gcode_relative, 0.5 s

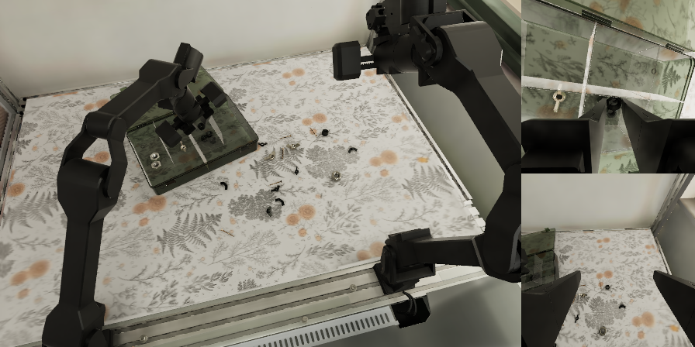R 353 -315 294, 76 -2 -65, -3 -100 -1, 86. L 473 36 54, 27 -17 -95, 43 -86 28, 15. Camera -119 7 716, 52 -12 -84, -23 -97 0

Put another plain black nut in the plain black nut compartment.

T2 G91 G1 X-0.9 Y0.2 Z-1.7 A0.2 B-0.1 C0.1 S30.2
